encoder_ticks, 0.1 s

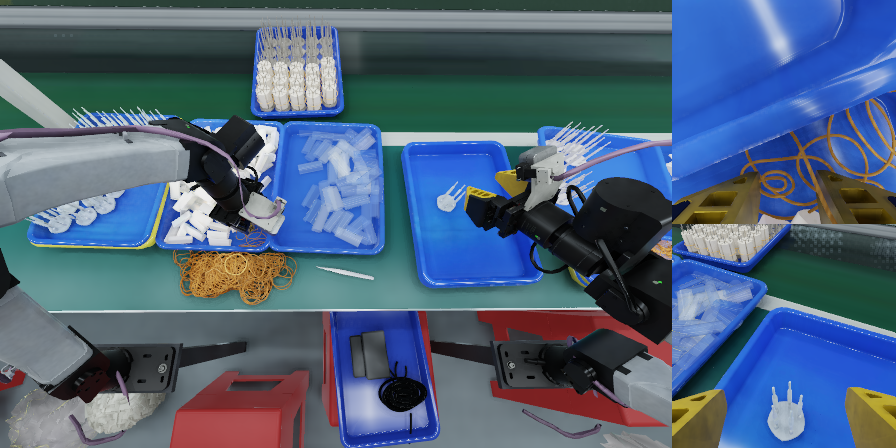R joints 25 55 22 9 -1 0, 293 -259 160, 82 40 -41, 44 -90 0, 61. L joints -33 115 75 -49 9 82, 291 182 16, -6 -14 -99, -91 42 0, 29. Camera 58 10 576, 37 -1 -93, -1 -100 1
2334,2675,2297,2151,2037,2043,61,1672,3354,2898,1496,2150,2981,29

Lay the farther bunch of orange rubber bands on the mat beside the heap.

2334,2675,2297,2152,2037,2043,62,1672,3358,2903,1487,2148,2980,26
